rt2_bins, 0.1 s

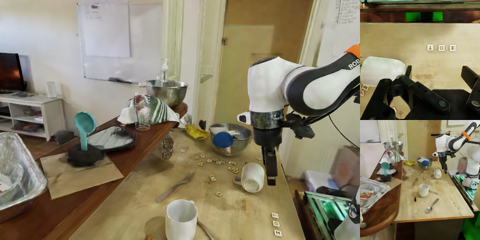R 275 -21 140, -23 -1 -97, 1 100 -1, 88. Camera 408 570 497, 25 -91 -34, -96 -28 5

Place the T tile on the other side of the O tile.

0 128 128 128 128 128 128 0
